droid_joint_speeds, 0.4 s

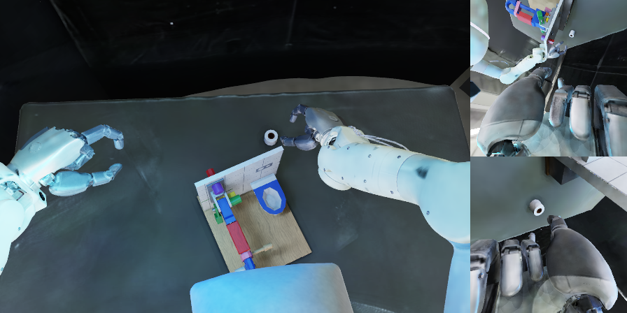R joints 110 -16 -66 79 -7 -32 -5, 570 -112 85, 17 51 -84, -86 49 12, 49, tips -47 -66 201, -43 -123 200, -20 -77 98, -1 -80 91, 17 -86 81. L joints 115 -88 -23 106 -74 9 21, 437 243 335, 10 -72 -68, 97 -9 23, 26, tips -46 81 195, -44 114 195, -20 75 101, 1 78 94, 18 84 83. Camera 176 51 1037, 33 -2 -94, -6 -100 0

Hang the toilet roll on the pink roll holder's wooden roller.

[-0.38, 0.27, -0.10, -0.42, -0.19, -0.15, 0.13, 0.46, 0.000, 0.000, 0.000, 0.000, 0.000, 0.000, 0.000, 0.000, 0.000, 0.000, 0.000, 0.000, 0.000, 0.000, 0.000, 0.00, 0.00, 0.00, 0.00, 0.00, 0.00, 0.00, 0.70, 0.000, 0.000, 0.000, 0.000, 0.000, 0.000, 0.000, 0.000, 0.000, 0.000, 0.000, 0.000, 0.000, 0.000, 0.000]
